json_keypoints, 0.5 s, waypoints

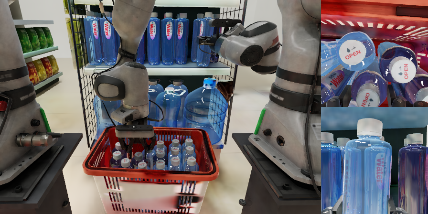R 550 -236 668, 98 20 8, 20 -98 -1, 58. L 221 63 256, -2 0 -100, 1 100 0, 53. Camera -424 -1 735, 92 -3 -39, -3 -100 1
{"right": {"points": [432.3, -259.6, 658.2, 541.9, -197.9, 668.5, 557.2, -274.6, 668.1]}, "left": {"points": [223.4, 62.9, 376.4, 221.3, 99.9, 256.6, 220.8, 26.7, 256.3]}}

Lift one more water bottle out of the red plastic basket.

{"right": {"points": [507.0, -254.0, 664.3, 619.5, -209.8, 676.3, 627.7, -246.7, 676.2]}, "left": {"points": [226.9, 61.8, 369.7, 226.9, 96.7, 249.9, 226.7, 28.1, 249.5]}}
